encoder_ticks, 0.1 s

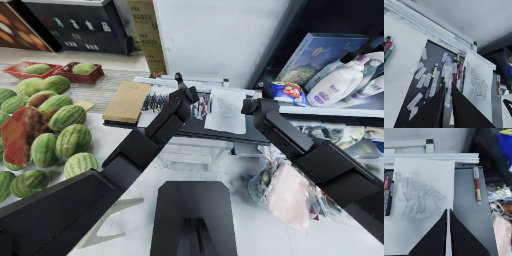R joints -24 32 42 -98 -33 -48 60, 593 -256 69, 60 -10 -79, -16 -99 1, 4. L joints 28 -5 -40 90 41 52 -47, 635 28 94, 67 -26 -69, 11 -89 44, 11. Torso joints 27. Base. Camera 219 26 531, 48 0 -88, 1 -100 1
1780,2417,2523,929,1673,1501,2734,4,2363,1990,1596,3073,2519,2634,1512,11,27,0,0,2048

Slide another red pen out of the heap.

1765,2380,2558,927,1715,1465,2767,4,2358,1985,1657,3073,2569,2580,1549,7,27,0,0,2047
